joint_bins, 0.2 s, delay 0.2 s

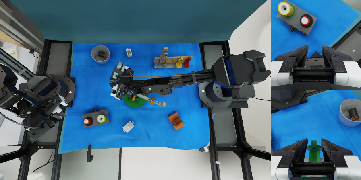R joints 5 23 2 -60 25 74, 26 128 153, 30 76 -58, 93 -38 -1, 27. L joints -47 -42 43 -1 70 2, -156 330 205, -25 -23 -94, -66 75 -1, 28. Camera -167 21 772, 23 -2 -97, 0 -100 2

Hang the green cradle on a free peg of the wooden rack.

128 128 128 128 129 129 11 128 128 128 128 128 128 114
